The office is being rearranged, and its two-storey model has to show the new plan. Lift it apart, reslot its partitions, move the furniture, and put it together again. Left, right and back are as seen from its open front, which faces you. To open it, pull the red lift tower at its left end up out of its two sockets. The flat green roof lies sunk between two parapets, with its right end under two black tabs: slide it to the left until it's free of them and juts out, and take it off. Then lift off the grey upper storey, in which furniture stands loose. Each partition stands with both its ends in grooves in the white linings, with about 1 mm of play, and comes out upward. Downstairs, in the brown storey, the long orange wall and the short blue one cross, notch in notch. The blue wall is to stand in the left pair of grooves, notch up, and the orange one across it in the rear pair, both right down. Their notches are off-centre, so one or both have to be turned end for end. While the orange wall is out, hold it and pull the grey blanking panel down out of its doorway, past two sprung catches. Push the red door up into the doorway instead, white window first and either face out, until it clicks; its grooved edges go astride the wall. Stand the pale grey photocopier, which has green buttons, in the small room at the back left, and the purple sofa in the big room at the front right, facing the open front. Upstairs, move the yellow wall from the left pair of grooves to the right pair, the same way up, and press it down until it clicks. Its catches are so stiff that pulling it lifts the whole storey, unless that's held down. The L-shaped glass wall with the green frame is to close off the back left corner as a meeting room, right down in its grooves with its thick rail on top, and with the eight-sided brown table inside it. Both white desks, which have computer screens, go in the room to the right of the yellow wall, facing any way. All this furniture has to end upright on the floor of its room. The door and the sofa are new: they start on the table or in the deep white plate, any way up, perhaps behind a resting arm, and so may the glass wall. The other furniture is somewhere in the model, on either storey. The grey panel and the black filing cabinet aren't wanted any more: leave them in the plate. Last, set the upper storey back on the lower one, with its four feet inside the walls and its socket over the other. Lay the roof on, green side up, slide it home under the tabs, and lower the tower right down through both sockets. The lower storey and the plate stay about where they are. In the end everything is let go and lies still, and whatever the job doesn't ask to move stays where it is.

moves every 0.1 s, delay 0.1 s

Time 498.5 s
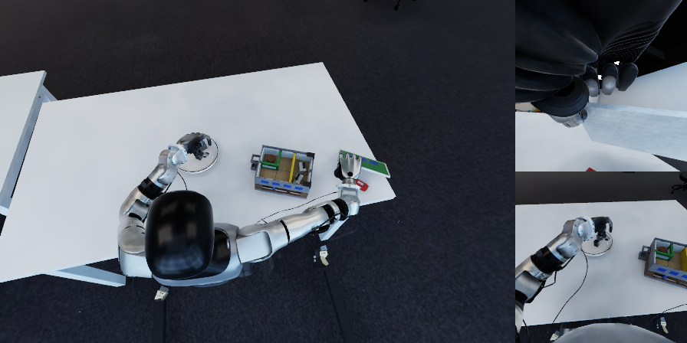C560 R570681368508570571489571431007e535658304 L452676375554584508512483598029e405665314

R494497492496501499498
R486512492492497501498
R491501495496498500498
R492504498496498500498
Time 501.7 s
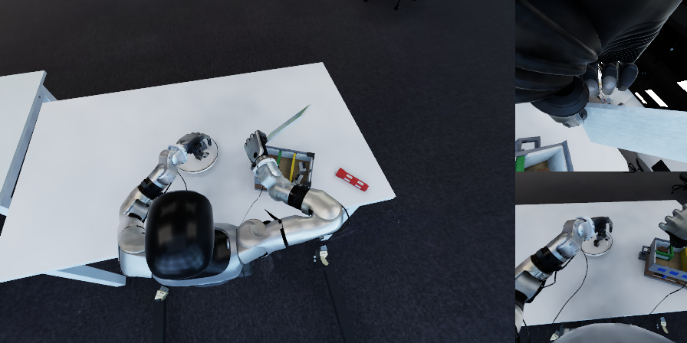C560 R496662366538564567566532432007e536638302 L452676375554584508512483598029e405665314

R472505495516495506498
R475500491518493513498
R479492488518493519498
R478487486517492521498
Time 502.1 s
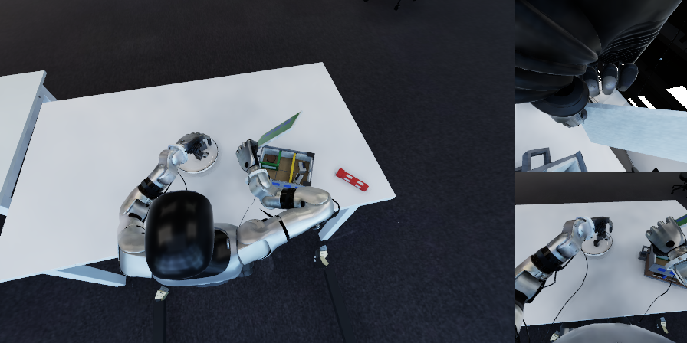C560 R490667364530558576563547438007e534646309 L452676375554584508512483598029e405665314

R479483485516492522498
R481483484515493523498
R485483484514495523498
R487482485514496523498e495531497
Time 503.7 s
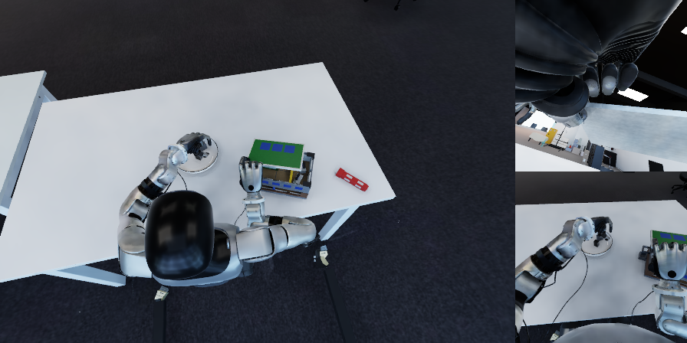C560 R488670355503542591516589458007e528676300 L452676375554584508512483598029e405665314

R498496497504498507498
R498498496503499507498
R499498496502499505498e496509488
R497496496502499504498e496508489
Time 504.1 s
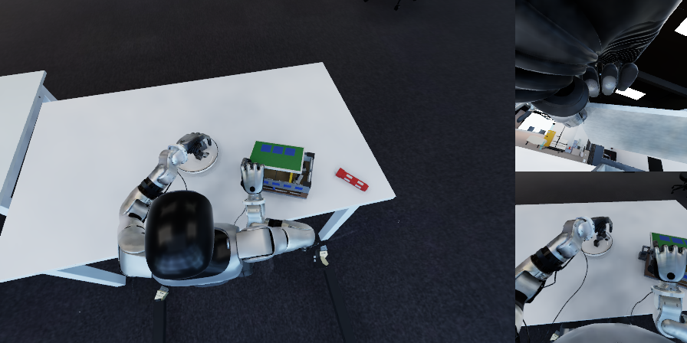C560 R489671355502541591512590459007e527678298 L452676375554584508512483598029e405665314

R497491497503498503498
R496488498504498503498
R496490497503498503498
R496490497503498504498
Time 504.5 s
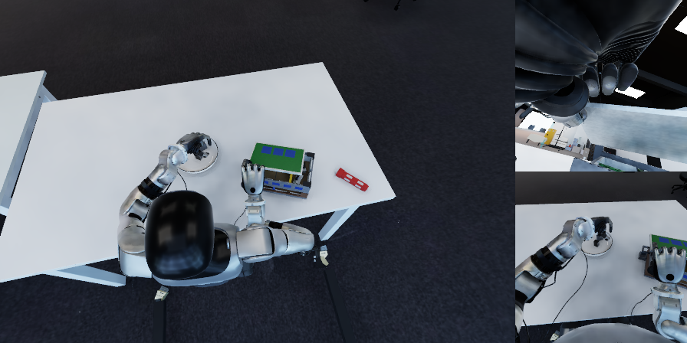C560 R489672355502542591512590458007e527680296 L452676375554584508512483598029e405665314

R497491497503498503498
R498493498503499502498
R498496499
R499498499
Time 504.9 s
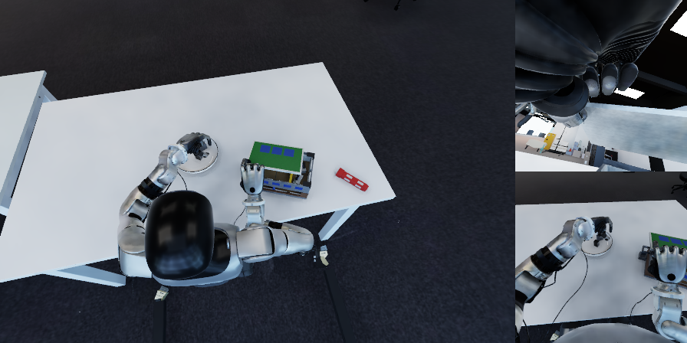C560 R488670354499540592510591460007e526680296 L452676375554584508512483598029e405665314

hold
hold
hold
R499505499501500501498
R498509499
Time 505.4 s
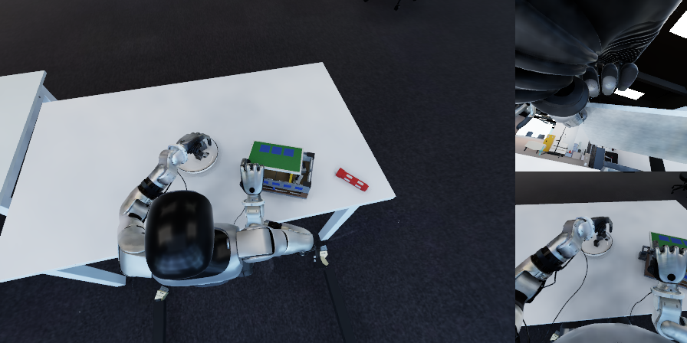C560 R487669354499538593510592463007e526681295 L452676375554584508512483598029e405665314

R498514499501500502498
R498517499501500502498
R499517499e492511485
R499518499500500502498e492510484
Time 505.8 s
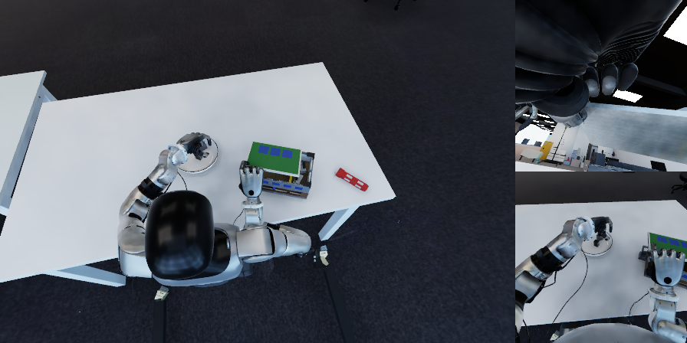C560 R487673353498535594507594465007e524683294 L452676375554584508512483598029e405665314

R500515501
R500513502
R500511501
R500511500498500500514
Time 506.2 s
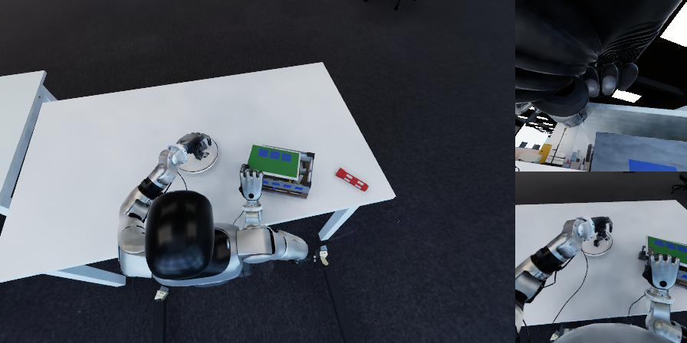C560 R487676353497533594506594468007e522685290 L452676375554584508512483598029e405665314

R500512499498500500508
R500514499497500500505
R500513499
R500512499
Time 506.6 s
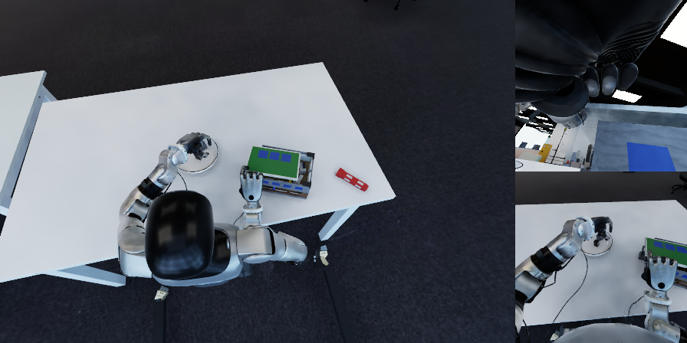C560 R487678353497533594506594467009e522685289 L452676375554584508512483598029e405665314

R500511499
R500509500
R500507500
R500506500
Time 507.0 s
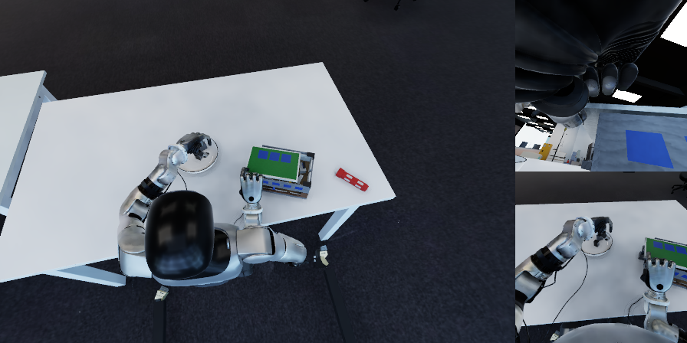C560 R486680353497533594506594467009e521686289 L452676375554584508512483598029e405665314

R500505500
R500505500
R500505500
R500504500
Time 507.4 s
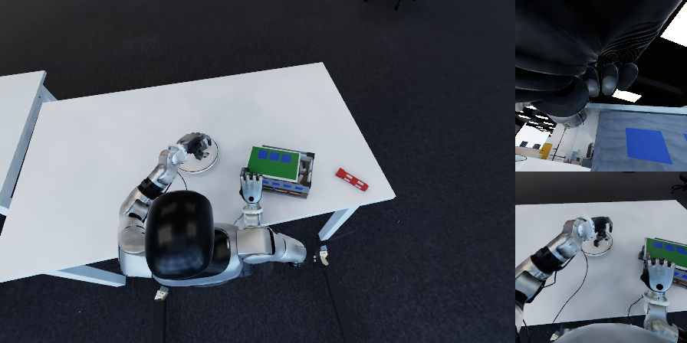C560 R487680353497534594506594467009e521686288 L452676375554584508512483598029e405665314

R500502500
hold
hold
hold
R500501499500500500521
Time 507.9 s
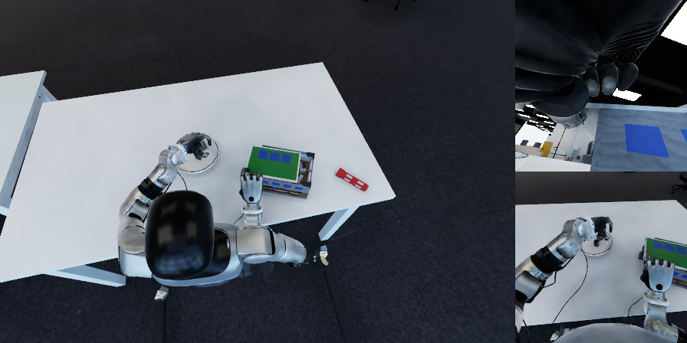C560 R487681353497535594506594466009e521686288 L452676375554584508512483598029e405665314

R500501500500500500521
R500500500500500500511
hold
hold
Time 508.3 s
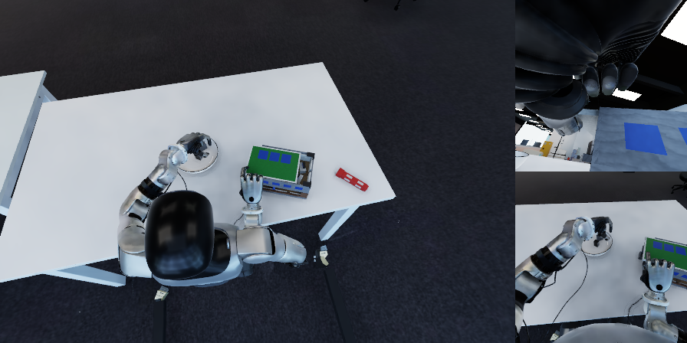C560 R487681353498535594506594465027e521686287 L452676375554584508512483598029e405665314

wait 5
R500499488
R501499476
R502495469499499500500
R503489471499499500500
R505481487495497500471
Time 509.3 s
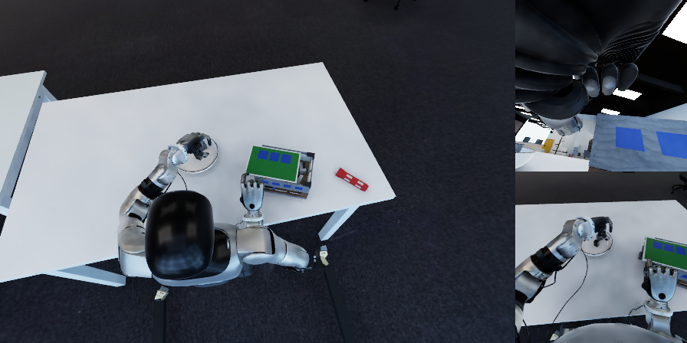C560 R487681346497537593507593463027e523684284 L452676375554584508512483598029e405665314

R507475503492496500471e518483501
R508472513489495499493e521478509
R508471517489494500500
R509473518489494499500
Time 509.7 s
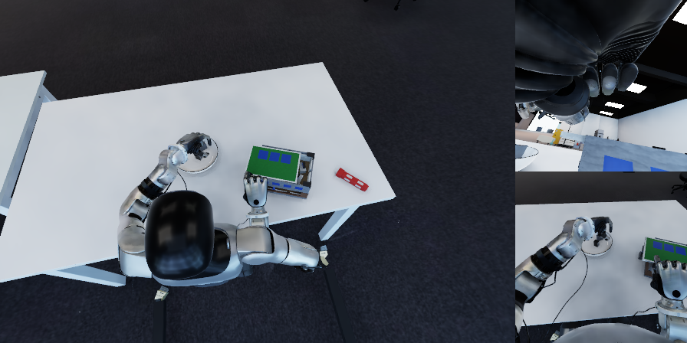C560 R490674346494546588511588454000e530678284 L452676375554584508512483598029e405665314

R509478518486494500500
R509483515487495501500
R507486513488496501500
R506488511490497502500
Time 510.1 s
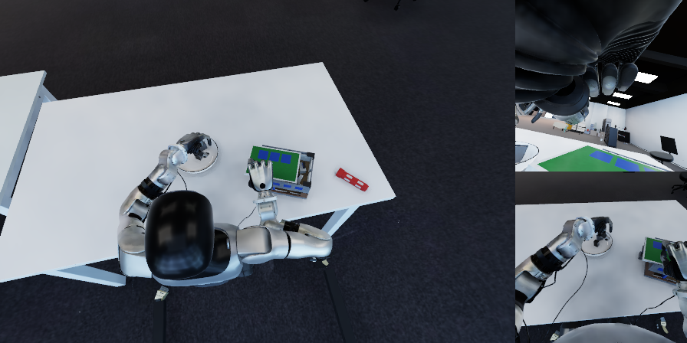C560 R493666352489559580517580443000e537666290 L452676375554584508512483598030e405665314

R506488510492497501500e506482498
R506488510492496501500e505483495
R505486510492495500500
R508484512491495499500
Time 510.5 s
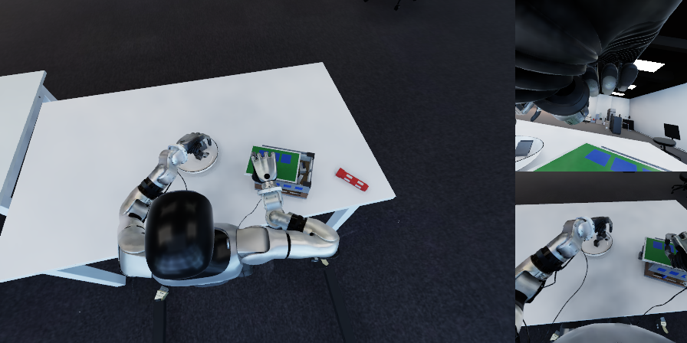C560 R495664355486568572519573435000e539659290 L452676375554584508512483598030e405665314

R511485514489496499500
R513484515487494499500
R513483515486493499500
R515486514484492499500
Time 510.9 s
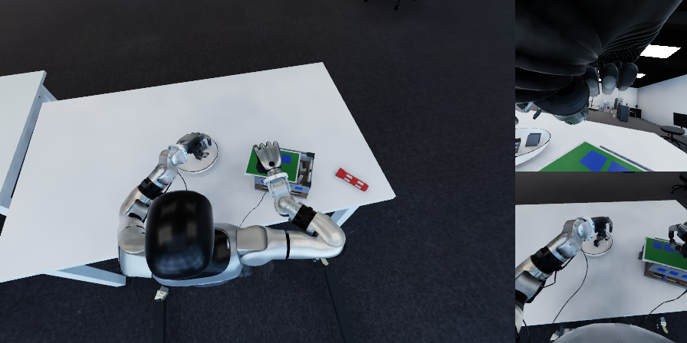C560 R498660359482581556527559424000e540650289 L452676375554584508512483598030e405665314

R516488512483492499500
R517494510482493500500
R516497507482493500500
R515501505483493500500
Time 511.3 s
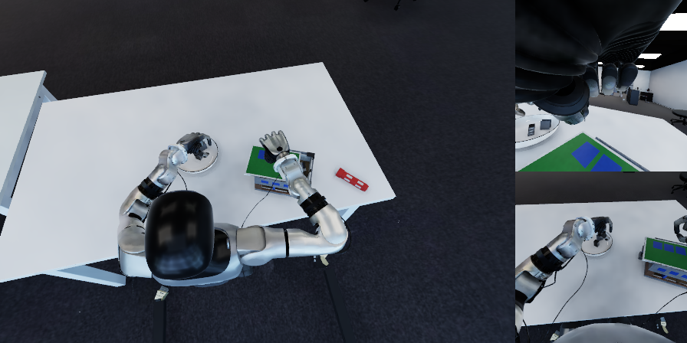C560 R503659363481591536538541417000e539643291 L452676375554584508512483598030e405665314

R515506502483494500500
R514508501484495501500e498501512
R513507500486496503500e502526514
R508494504492494505500e508548516
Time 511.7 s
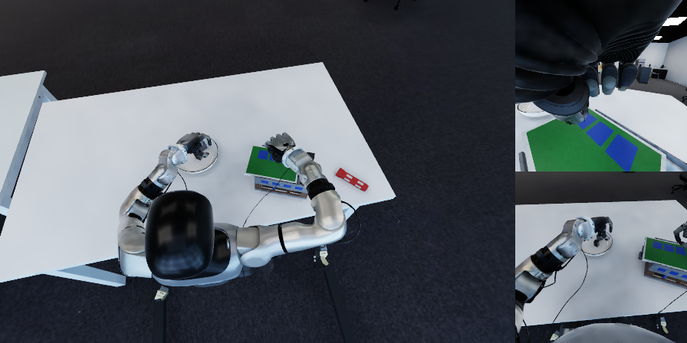C560 R509670360485599508543514411000e537633294 L452676375554584508512483598030e405665314

R500470513501490504500e506549518
R500472512502492504500e507549516
R502473512505494504500e508547511
R505473511507497503500e508542507
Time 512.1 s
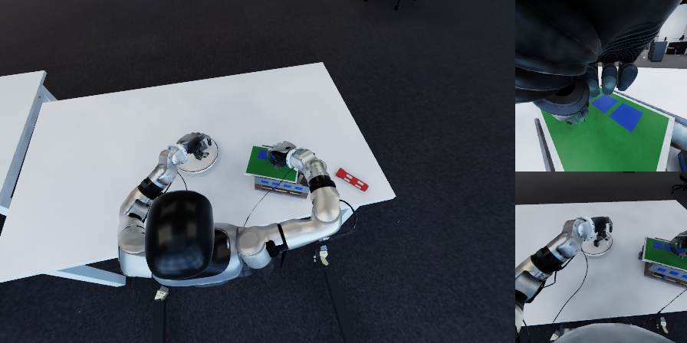C560 R509676358483598486552497415000e536639299 L452676375554584508512483598030e405665314

R509473511508499503500e508533504
R511475509507501501500e508521503
R508485505504500501500e508515503
R507495501500500501500e508515502
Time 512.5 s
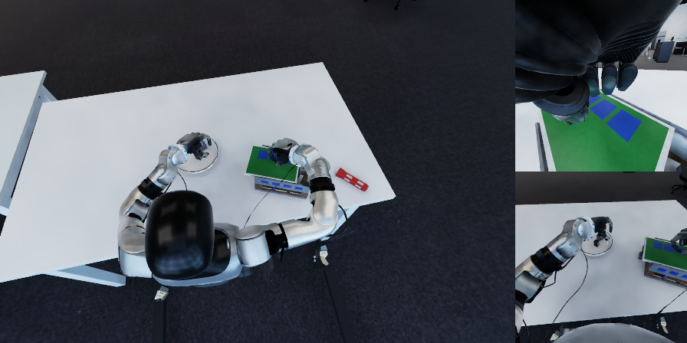C560 R510673359482598488555500416000e536646301 L452676375554584508512483598030e405665314

R507497501500500501500e508515503
R508497501499501500500e509514502
R507495502e509513501
R505493503e510512500
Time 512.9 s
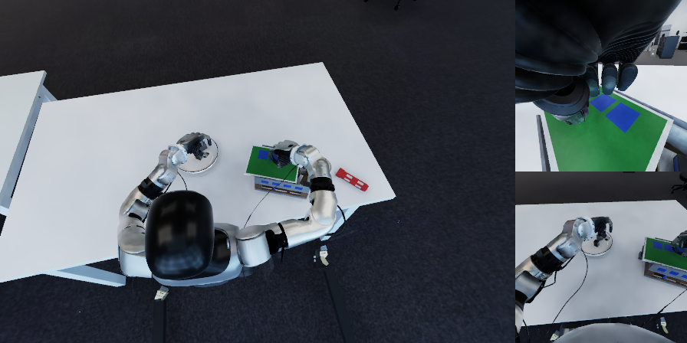C560 R511676358484597484556496418000e535647301 L452676375554584508512483598030e405665314

R504491503503502501500e511511499
R504491503503502502500e511511499
R504490503503502502500e510511499
R504490504503502502500e510511499
R502491503503501502500e510511500
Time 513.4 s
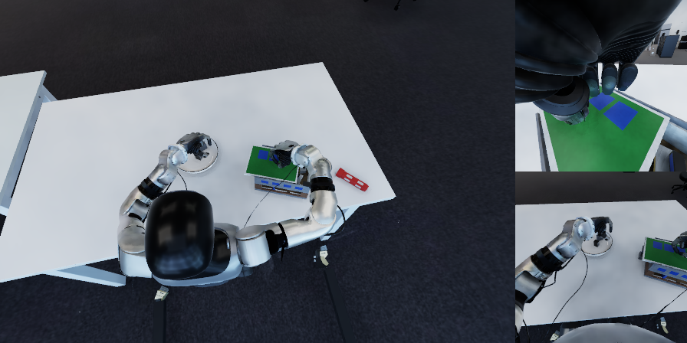C560 R512676358484597484556496417000e535647301 L452676375554584508512483598030e405665314

R501492503503501502500e510511500
R500493502e510512500
R500494502e510512500
R500495502e510513500
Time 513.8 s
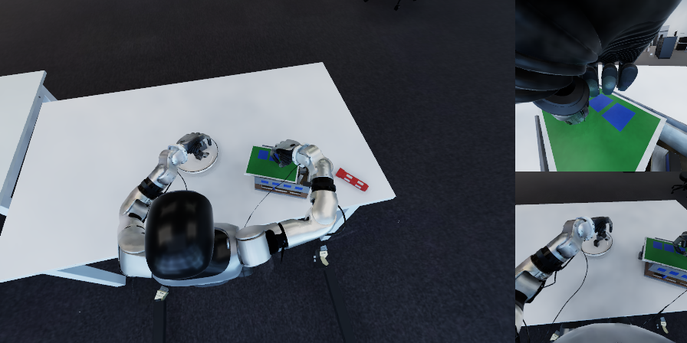C560 R513675358483597485555497417000e535646301 L452676375554584508512483598030e405665314

R500495502e510513501
R500495502e510513501
R499495502e510513501
R499496502e510513501
R499496502e510513501
R499495502e510513501
R500495502e510513501
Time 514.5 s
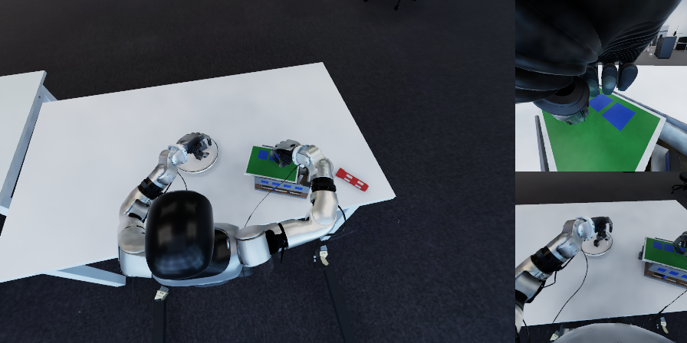C560 R513675358482597485555497417000e535647301 L452676375554584508512483598030e405665314

R500495502e510513501
R500495502e510513501
R500495502e510513501
R500495502e510513501
R500495502e510513501
R500495502e509513501
R500495502e509513501
R500495502e509513501
R500500503
R501504504
R501507504
R502506503
R501506502e501493500
R501509501e501492500
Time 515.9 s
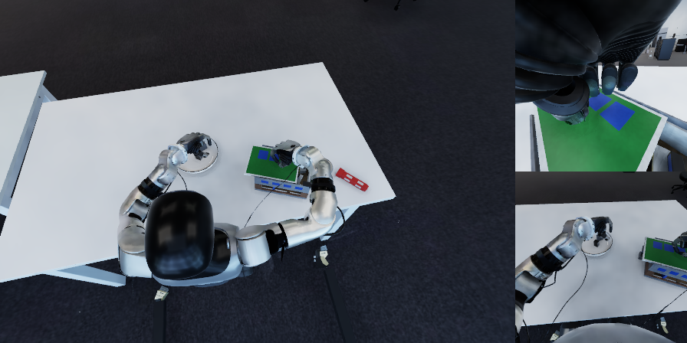C560 R512673361480598493555505416000e535647302 L452676375554584508512483598030e405665314

R502525492493500498500
R503550483483500496500
R504550483483500495500
R503549483483499495500
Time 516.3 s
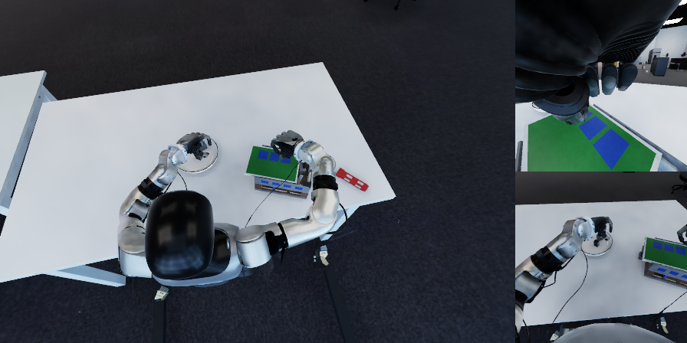C560 R512668364477597502554514417000e535645302 L452676375554584508512483598030e405665314

R503548483483499494500
R504547482483499494500
R504546482483499494500
R505546482482499494500
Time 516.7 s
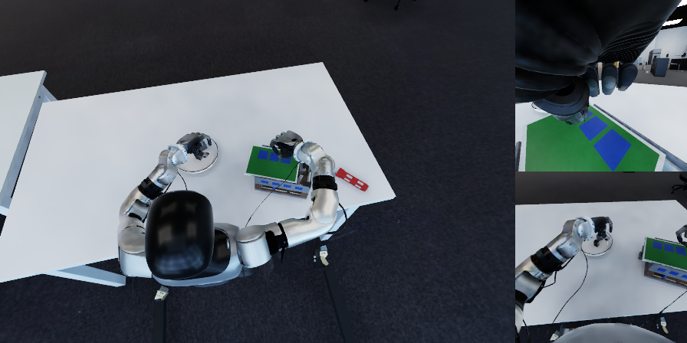C560 R512669364477597502554515417000e535645302 L452676375554584508512483598030e405665314

R505545482482500493500
R505541483484500494500
R504535485486500495500
R503530487488499496500
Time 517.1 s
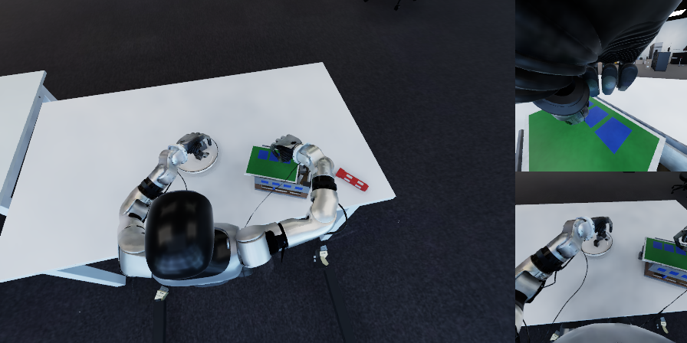C560 R512674362479598496554508416000e535645302 L452676375554584508512483598030e405665314

R503525489490499497500
R502519491493500497500
R502513494495500498500
R501507496497500499500
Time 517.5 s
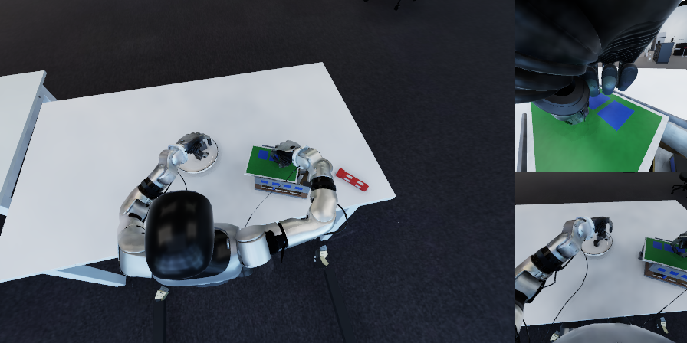C560 R513679360482598489555501416000e535646302 L452676375554584508512483598030e405665314

R500504498
hold
hold
hold
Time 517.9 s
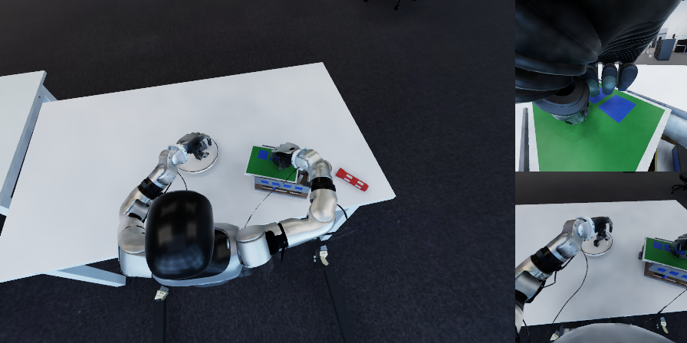C560 R513680359482598487555499416000e535646302 L452676375554584508512483598030e405665314

hold
R500500500
R500502500
R499503500
R505505499
R512506497
R517507495
R518507494
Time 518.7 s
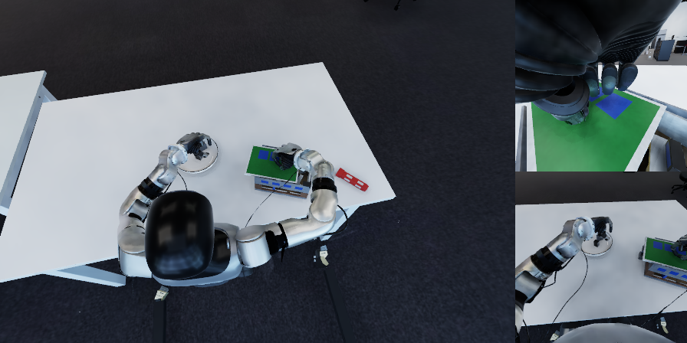C560 R515681359481597488555501416000e535646302 L452676375554584508512483598030e405665314

R518507494
R520507494e498496505
R520507494498500498500e497496506
R519509492497501498500
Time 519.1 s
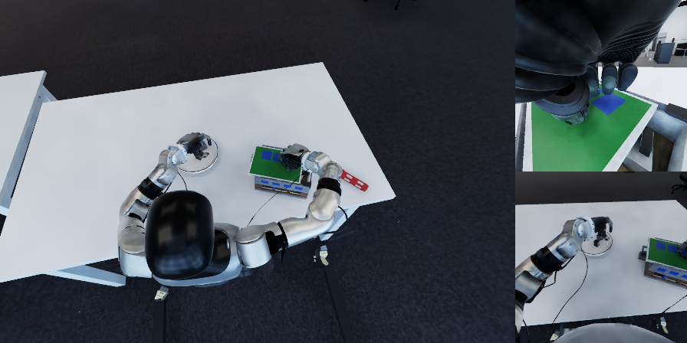C560 R520681359481598490556502417000e534646303 L452676375554584508512483598030e405665314

R513509492497501500500
R509509494496500499500
R509508495496500498500
R510509494496500498500
